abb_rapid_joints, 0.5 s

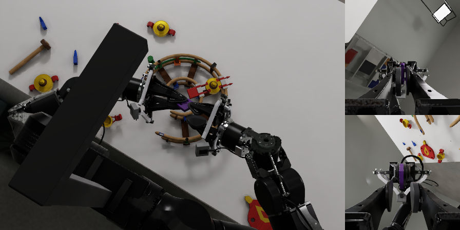R joints 39 59 -54 119 -12 37 26, 233 -37 279, 2 93 -37, -58 -29 -76, 30. L joints -7 -33 32 107 25 -20 -38, 246 -2 258, 29 -95 15, 57 30 76, 7. Camera 38 -107 1193, 18 11 -98, 53 -85 0
T_ROB_R: MoveAbsJ [38.6,58.9,-53.9,119.1,-11.9,36.8,26.1], vmax, fine, tool0;
T_ROB_R: g_MoveTo 29.8;
T_ROB_L: MoveAbsJ [-6.6,-33.5,31.8,106.5,25.3,-20.5,-38.0], vmax, fine, tool0;
T_ROB_L: g_MoveTo 6.6;

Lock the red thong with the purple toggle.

T_ROB_R: MoveAbsJ [42.2,57.3,-59.2,119.7,-10.7,34.8,23.2], vmax, fine, tool0;
T_ROB_R: g_MoveTo 0.0;
T_ROB_L: g_MoveTo 0.0;
